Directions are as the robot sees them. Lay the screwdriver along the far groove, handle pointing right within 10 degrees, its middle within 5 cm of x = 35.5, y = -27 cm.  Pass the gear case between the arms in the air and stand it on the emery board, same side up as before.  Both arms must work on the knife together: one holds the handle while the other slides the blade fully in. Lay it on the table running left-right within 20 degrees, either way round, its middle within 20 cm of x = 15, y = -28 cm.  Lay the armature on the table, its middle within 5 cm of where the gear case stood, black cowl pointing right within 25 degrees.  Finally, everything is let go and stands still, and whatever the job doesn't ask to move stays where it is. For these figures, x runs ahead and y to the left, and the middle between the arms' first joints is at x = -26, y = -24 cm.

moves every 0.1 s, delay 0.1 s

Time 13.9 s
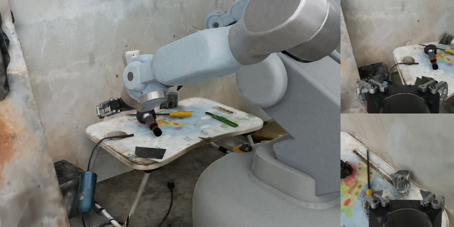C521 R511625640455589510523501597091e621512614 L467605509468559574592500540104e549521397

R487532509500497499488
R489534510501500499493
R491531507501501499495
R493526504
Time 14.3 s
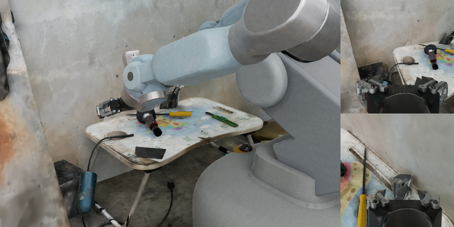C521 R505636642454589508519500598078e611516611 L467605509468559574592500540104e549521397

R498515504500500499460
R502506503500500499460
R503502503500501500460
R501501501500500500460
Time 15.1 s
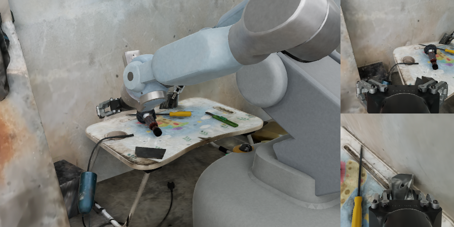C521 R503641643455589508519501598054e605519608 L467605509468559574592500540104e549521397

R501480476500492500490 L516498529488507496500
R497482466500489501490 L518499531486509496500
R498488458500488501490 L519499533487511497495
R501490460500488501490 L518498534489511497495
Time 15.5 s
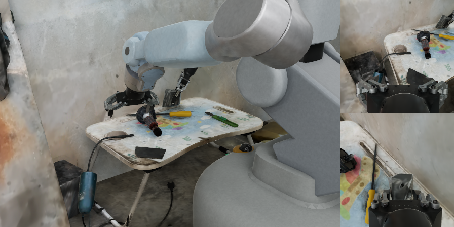C521 R506636634455589504508500600054e612515612 L474608516480577561595501531103e534524399

R501490461499488501490 L519501533491512497495e398476508
R501490461499488501490 L520503530492516499500e390464518
R501491461500488501490 L521506527493517499500
R501491460499488501490 L518505526495517499500
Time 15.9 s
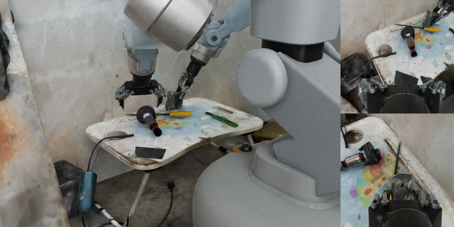C521 R507633619455589497492500600054e615512614 L481608529493584553599499513098e500518405

R501491460499488501490e500489505 L518504527498518499500
R501490462500488501490e499489505 L516504527500519500500
R502491462500488501490 L516505526501518500494e473501528
R502491461499489501490 L514504527503518500494e475500528
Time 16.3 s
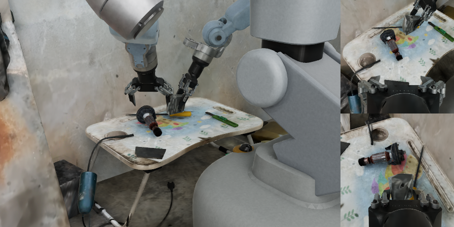C521 R509631604456589489476500597054e616509615 L489610539508586551599498487098e483517417

R503491460499489500490 L513504525503519500494
R503491461499488500490 L513505524502518500500
R500493475500492501490 L507503516502510500500
R499494478500494501490 L507502514502509500500
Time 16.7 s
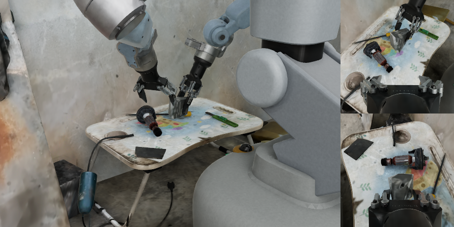C521 R511629592459589483463500593054e616508616 L494611548521584550593499464092e476519426

R500494477500493501490 L510504514501511500500e490503520
R500493474499492501490 L510502517502511499500e489503522
R499495483499495501490 L503502510501507500500
R498495487499497500490 L502502507501505500500
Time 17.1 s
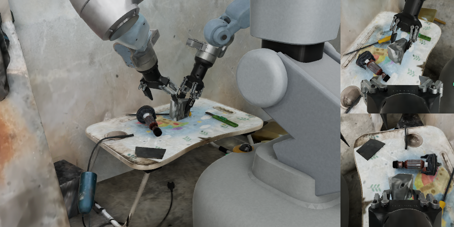C521 R512628583460589479455500589054e615507616 L497612554529582549587499451092e473520434

R499496487500496500490e492493502 L505502508501506500500
R498495484500496501490e492492502 L505502508501506500500
R499495487500496501490 L504501507501504500500
R499496489499497501490 L503501506500504500500
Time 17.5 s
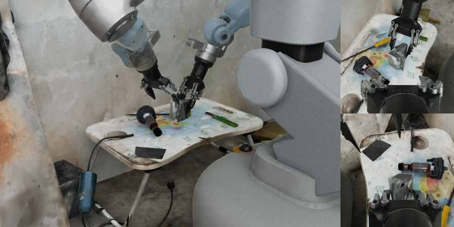C521 R512627579461589478451500587054e613505617 L499612557532582548583500444092e472522437

R498496490499497501490 L504501506500504500500e495499510
R499496490500497500490 L502501507501504500500
R499496489500497500490 L502501505501504500500
R498496492 L501501503
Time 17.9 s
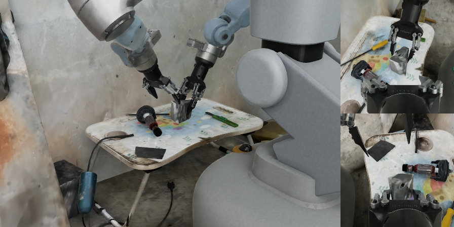C521 R513627576462589477448500586054e612505617 L500613559535581547580500440092e471522440

R498497495
R498497498e496495501
R498497498e496495501
R497497498
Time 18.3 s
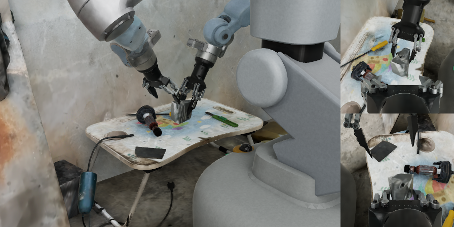C521 R513626575462589476447500585054e611504617 L500613560536581546579500439092e470522441

R497497497
R498498498
R499499498
hold
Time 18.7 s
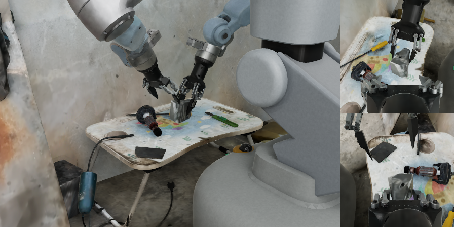C521 R512626575462589476447500585054e611504617 L500613560536581546579500439092e470522441

hold
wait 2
L505510506
L510521512500501500500
L513527515
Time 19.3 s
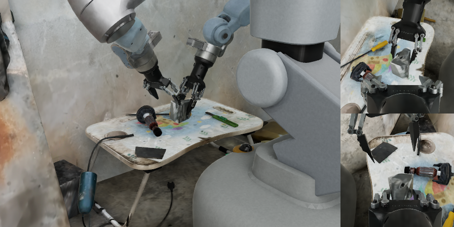C521 R512626574462589476447500585054e610503617 L502615562536581546579501438092e471524443

L511528515499501500500
L509525513
L508522511500501500500
Re496495501 L503513506500501500460
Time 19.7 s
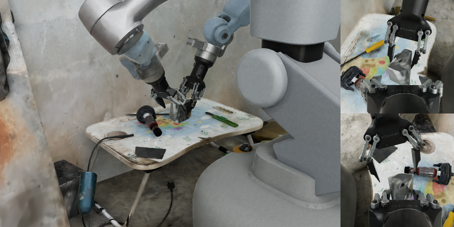C521 R512626574462589476447500585054e610503617 L507625567537581545577500437092e474531450

Re496495501 L500505502500500500460
L497500500500500500460
L498500500500500500460
L499500500500500500460
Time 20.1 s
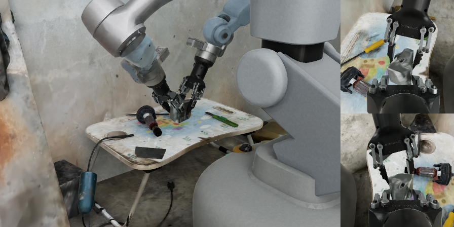C521 R512626574462589476447500585054e609502617 L507628569538581545577500436055e475532452

L499500500500499500460
L499500500500499500460
R500500501500500500526
R500500501500500500526
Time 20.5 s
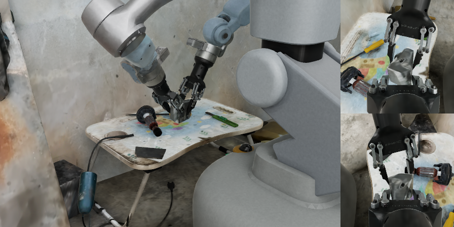C521 R512626574462589476447500585055e609502617 L507628568538581545577500436055e475532452

R500500501500500500524
R501501500500500500509
hold
hold
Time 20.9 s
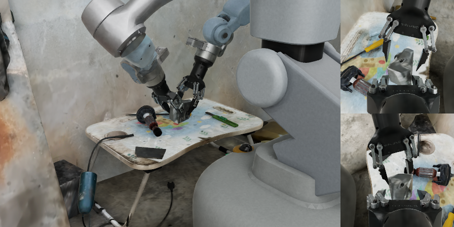C521 R512625574461589476447500585079e610502617 L507628568537581545577500437055e475532452

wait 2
R507492505
R514484509
R516481517501502500500 L495501491500496500490
R515481519501504499500 L490503482500492500490
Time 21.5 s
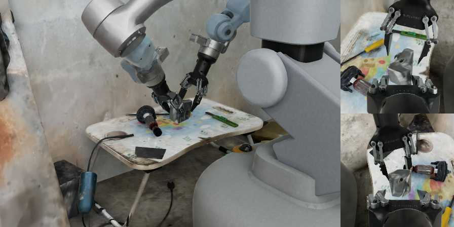C521 R515622578461589476448500585079e613499619 L507627568537581546578500437055e475532451

R507493525502510499492 L486507472499489500490
R498504530503514499492 L486507471499487500490
R495512529503515498487 L485507470499487500490
R495515532504516498491 L486507470500487500490
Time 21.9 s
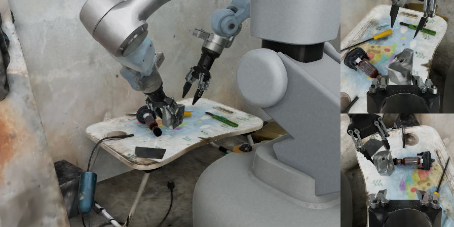C521 R518621588460590485461498592072e619498619 L500630558528581551587500451055e477529440

R493515531504516499488 L486507470500487500490
R494515529504516499492e491509497 L486507469500487500490
R494515531504516498488e488507497 L485506470500487500490
R494514532504515498492 L485507470499487499490
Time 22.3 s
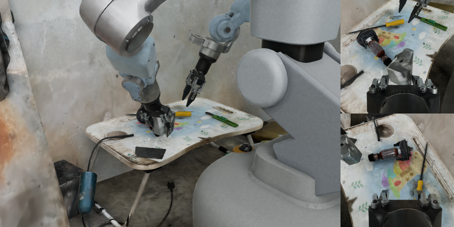C521 R516627601460592500483493598059e618503618 L494632547517581556595501469055e479525429

R496508520502509499494 L493505481499493499490
R497508516502508499491 L493504484500494500490
R495509518502510499492e486502498 L491502485501492500490
R495509518502510499495e484500499 L490505480499492500490
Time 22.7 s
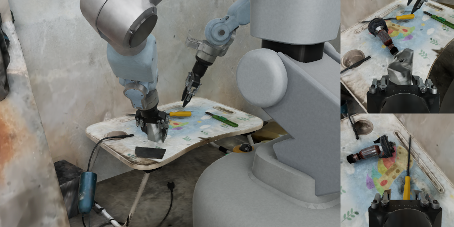C521 R514631609463592509499490599049e615505617 L490634539511581558598500482055e481521423

R497504514502505499500 L496503488500496500490
R498501507 L496502492500497500490
L495502491500496500490
Re492491502 L495502490500496500490
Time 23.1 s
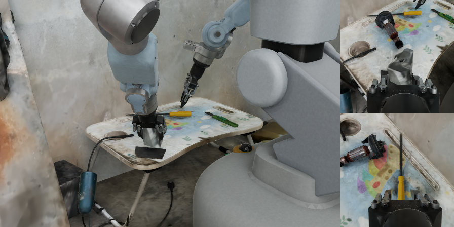C521 R513633614464593513505488599047e611505616 L488635534506581558599500489055e482519419

Re490489503 L497502492500497500490
R499498502 L497501494500497500490
L496501494
L496501493500498500490
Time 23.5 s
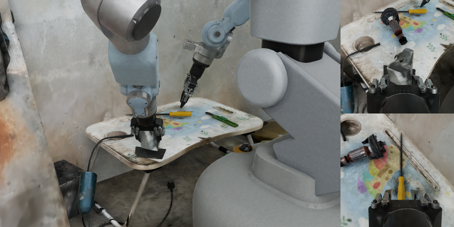C521 R513633613464593513505488599047e609503617 L486636531504581558600500494055e483518418

Re491491502 L496502494500497501490
Re491491502 L498502496
hold
hold
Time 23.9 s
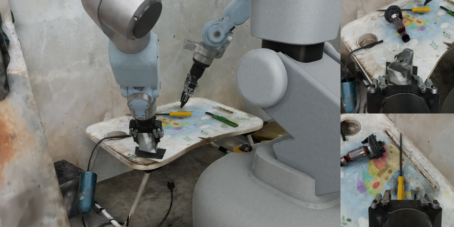C521 R513633614464593513505488599047e607502617 L485636529501581558600501497055e483517417

hold
hold
hold
hold
hold
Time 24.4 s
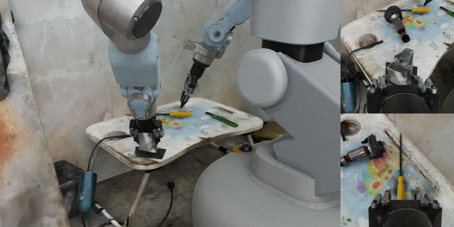C521 R513633614464593513505488599047e607501617 L485636529501581558600501497055e483517417

hold
R497509501 L501504500500499500490
R494517502 L500508500500498500490
R495524504 L500512498499496500490
R496525506 L499513496499496500490
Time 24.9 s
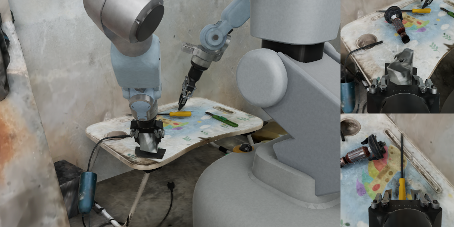C521 R511636613464592512505489599046e604504616 L485637530500581559600501499055e484519417

R496521506 L501512497499497499490
R497517505 L499511497499497500490
R499510504501500500460 L499507497499498500526
R502505503501500500460 L500503497500500500526
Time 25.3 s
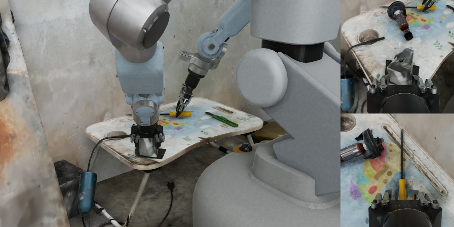C521 R509643615464592513505488599042e600508613 L485641530498581559600500503055e486521417

R502502501500500500463 L500502497500500500523
R502501501500500499479 L500504495499500500508
R502501501500500499479 L499504495
R502501501500500500479 L499504495
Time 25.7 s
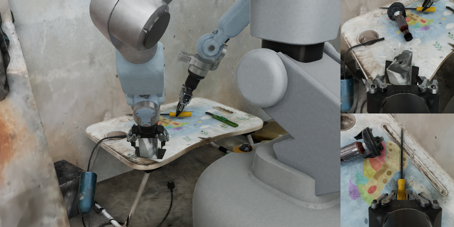C521 R509644615464592513505488599021e600509613 L485641530498580559600500503079e486522417

R501501501 L500503496
R501501501 L501502497
R509485501 L501489490
R516469500 L501477482
